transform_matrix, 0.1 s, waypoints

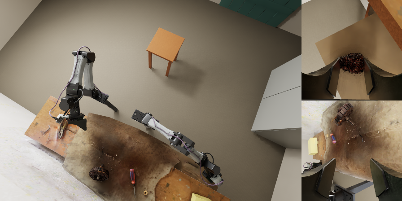R 243 -94 280, 80 42 -42, -4 -67 -74, 69. L 155 877 19, 44 76 -47, 87 -50 1, 46. Camera 99 328 1278, -21 -11 -97, -45 89 0
right matrix: 0.592 -0.043 0.805 0.243 -0.615 -0.669 0.417 -0.094 0.521 -0.742 -0.423 0.280; gripper: 0.069
left matrix: 0.228 0.867 0.443 0.155 0.415 -0.498 0.762 0.877 0.881 0.010 -0.473 0.019; gripper: 0.046

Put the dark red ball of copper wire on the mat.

right matrix: 0.592 -0.050 0.805 0.244 -0.611 -0.678 0.408 -0.093 0.526 -0.733 -0.432 0.277
left matrix: 0.225 0.866 0.446 0.141 0.391 -0.500 0.773 0.837 0.892 0.001 -0.451 0.099; gripper: 0.001
